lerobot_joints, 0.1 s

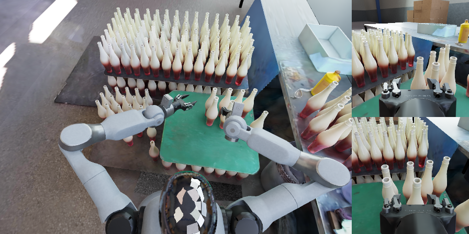R joints -123 -28 98 121 141 -11 73, 568 -288 602, 77 -20 -60, -26 -97 -1, 60. L joints 130 55 -90 -99 -111 2 -9, 641 -80 601, 64 -69 -34, -74 -68 0, 61. Camera -83 37 1473, 56 -2 -83, -1 -100 2
{"right_j1.pos": -122.6, "right_j2.pos": -27.6, "right_j3.pos": 97.8, "right_j4.pos": 120.8, "right_j5.pos": 140.5, "right_j6.pos": -11.0, "right_j7.pos": 73.2, "right_grip.pos": 59, "left_j1.pos": 130.0, "left_j2.pos": 55.4, "left_j3.pos": -89.9, "left_j4.pos": -99.3, "left_j5.pos": -111.3, "left_j6.pos": 2.0, "left_j7.pos": -8.7, "left_grip.pos": 60}

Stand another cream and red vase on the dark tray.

{"right_j1.pos": -120.4, "right_j2.pos": -25.4, "right_j3.pos": 95.7, "right_j4.pos": 121.0, "right_j5.pos": 141.0, "right_j6.pos": -11.2, "right_j7.pos": 74.9, "right_grip.pos": 60, "left_j1.pos": 130.3, "left_j2.pos": 57.8, "left_j3.pos": -90.8, "left_j4.pos": -97.9, "left_j5.pos": -112.1, "left_j6.pos": 2.3, "left_j7.pos": -8.7, "left_grip.pos": 60}
